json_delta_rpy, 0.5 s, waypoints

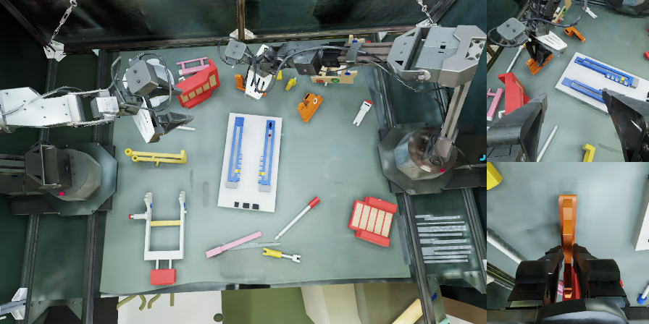R 252 -10 34, 19 42 -89, -92 39 -1, 8. L 98 138 241, 28 -78 -56, -93 -36 2, 62. Camera -204 20 861, 26 -1 -97, -6 -100 -1

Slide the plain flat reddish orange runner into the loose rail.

{"right": {"position": {"x": -8.0, "y": -7.9, "z": 33.9}, "rotation": {"roll": -6.6, "pitch": -0.5, "yaw": 17.2}, "grip": 0.00}, "left": {"position": {"x": -0.1, "y": 0.1, "z": 0.5}, "rotation": {"roll": -0.1, "pitch": -0.3, "yaw": -0.2}, "grip": 1.00}}
